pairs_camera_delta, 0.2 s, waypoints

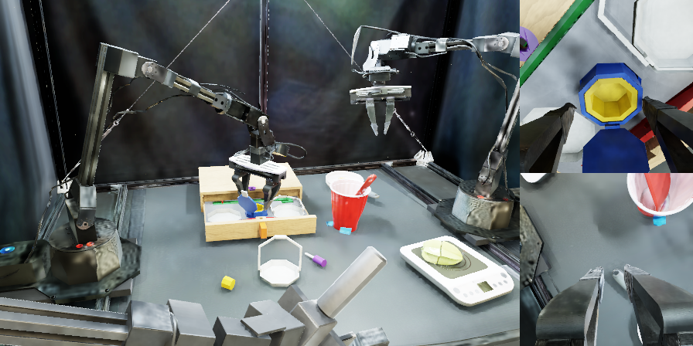R 312 -109 1036, -2 99 -16, -96 2 26, 15. L -11 77 1022, 0 91 41, 82 24 -52, 54. Camera 525, 1 -92 -39

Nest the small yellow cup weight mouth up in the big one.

R: position x=+0 y=+0 z=+0 rotation rx=+0.0 ry=-0.1 rz=+0.0 grip=+1 | L: position x=+1 y=-5 z=-1 rotation rx=+0.2 ry=+0.0 rz=+0.0 grip=-1
